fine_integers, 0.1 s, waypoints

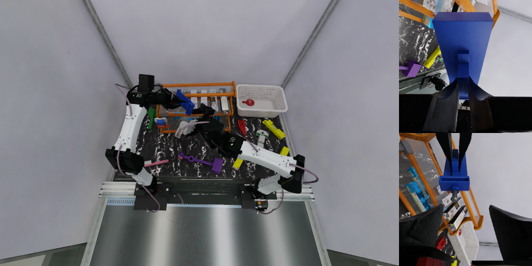R 283 38 389, 84 52 -15, 35 -31 89, 84. L 368 123 360, 47 -70 -53, 43 -35 84, 14. Camera -152 17 975, 49 2 -87, 3 -100 -1
28327,3750,38927,14381,15867,17799,8402,36822,12339,36022,19921,7868,2501,1399

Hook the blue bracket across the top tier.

28102,4726,40235,13952,15917,18171,8411,36716,10949,38621,19377,6865,2494,0
